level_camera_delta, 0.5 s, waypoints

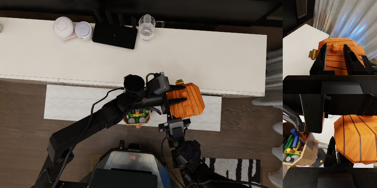R 98 625 -22, -17 35 92, 98 -1 19, 3. L 137 578 29, 98 13 14, 17 -35 -92, 37. Camera 870, -1 100 5, 100 1 0

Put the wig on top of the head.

R500500500500500500497 L500500500500500500463
